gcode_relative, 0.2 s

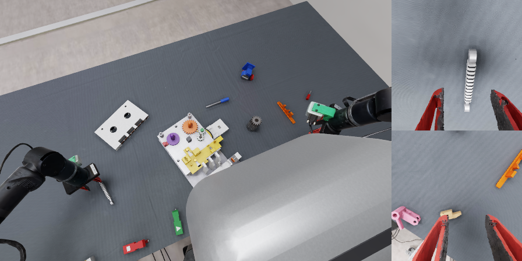R 236 -390 178, 24 9 -97, 61 -79 8, 31. L 390 381 63, -15 -3 -99, 23 -97 -1, 39. Camera 169 76 773, 34 -15 -93, -40 -91 0

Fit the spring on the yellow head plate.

T1 G91 G1 X0.0 Y0.0 Z0.0 A0.0 B0.0 C0.0 S32.3
T2 G91 G1 X-5.3 Y-6.7 Z1.7 A1.3 B-5.5 C-0.1 S35.9
